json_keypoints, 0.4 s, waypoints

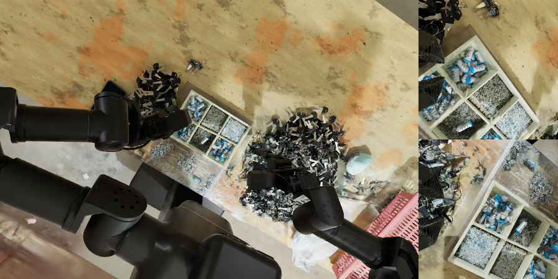R 209 -73 84, -15 30 -94, 86 51 3, 29. L 196 228 80, 26 -25 -93, -63 -78 3, 22. Camera 350 209 1069, -17 -11 -98, 52 -85 0
{"right": {"points": [227.0, -109.2, 197.1, 187.5, -85.5, 83.6, 230.0, -60.2, 84.9]}, "left": {"points": [165.1, 258.1, 191.9, 183.3, 211.6, 80.8, 209.5, 243.9, 79.3]}}

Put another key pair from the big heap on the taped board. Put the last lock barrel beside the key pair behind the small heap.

{"right": {"points": [226.3, -122.5, 194.5, 188.5, -109.4, 78.7, 229.5, -82.2, 78.8]}, "left": {"points": [200.7, 219.2, 190.7, 221.7, 178.7, 77.8, 245.8, 212.2, 77.9]}}
